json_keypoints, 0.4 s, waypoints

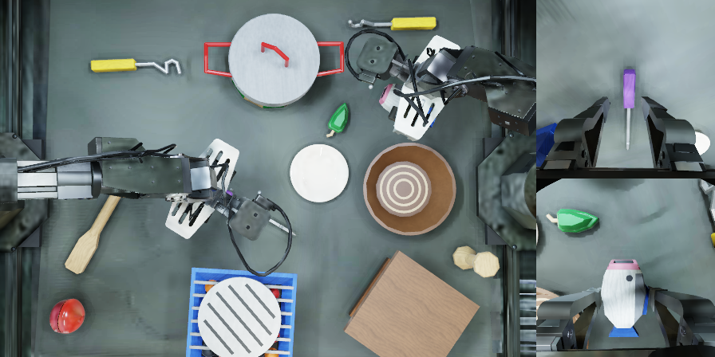R 150 -236 51, 4 7 -100, 90 -43 1, 51. L 2 82 37, -10 -14 -99, 86 -51 -2, 39. Camera -2 -3 844, 3 -1 -100, 0 -100 1
{"right": {"points": [145.4, -245.3, 171.0, 118.1, -221.3, 51.2, 182.5, -251.6, 51.6]}, "left": {"points": [13.6, 99.0, 155.1, 27.0, 67.5, 36.4, -23.6, 97.2, 37.3]}}

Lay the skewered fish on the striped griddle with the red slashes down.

{"right": {"points": [145.7, -244.7, 173.5, 136.4, -229.3, 53.9, 163.4, -242.0, 53.9]}, "left": {"points": [14.1, 97.6, 154.1, 28.2, 65.0, 35.6, -23.6, 95.2, 36.3]}}
